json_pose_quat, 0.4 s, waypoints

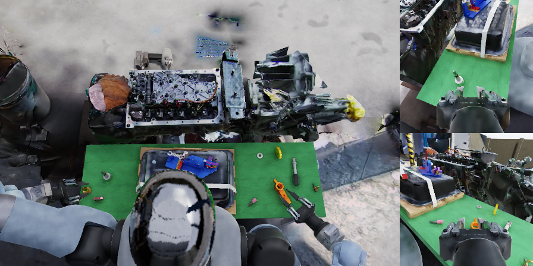R 225 -365 557, 72 57 -39, 66 -74 13, 33. L 193 378 585, 35 -48 -80, -91 -39 -17, 33. Camera -28 -38 1726, 38 1 -92, 6 -100 1
{"right": {"position": [0.225, -0.365, 0.557], "rotation": [0.145, -0.766, -0.329, -0.534], "gripper": 0.033}, "left": {"position": [0.193, 0.378, 0.585], "rotation": [0.101, 0.778, -0.545, 0.297], "gripper": 0.033}}

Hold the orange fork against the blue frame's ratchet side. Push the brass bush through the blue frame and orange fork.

{"right": {"position": [0.189, -0.393, 0.523], "rotation": [0.143, -0.771, -0.209, -0.584], "gripper": 0.034}, "left": {"position": [0.177, 0.421, 0.548], "rotation": [0.103, 0.872, -0.337, 0.340], "gripper": 0.034}}
